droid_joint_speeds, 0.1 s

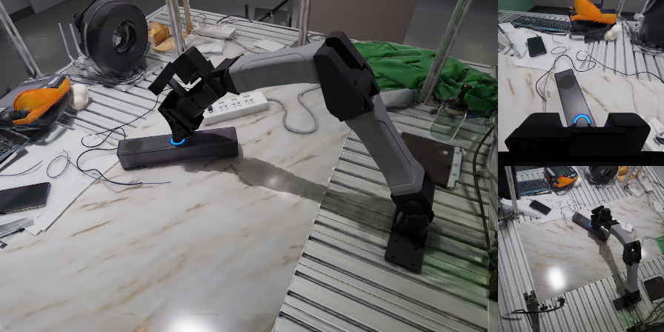R joints 0 131 109 -22 -10 -9, 588 22 76, 71 18 -68, 23 -97 -1, 24. Camera 127 512 645, 32 -60 -73, -89 -45 -2

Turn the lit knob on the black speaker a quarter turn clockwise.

[0.15, 0.01, -0.01, 0.01, 0.63, 0.58, 0.82]
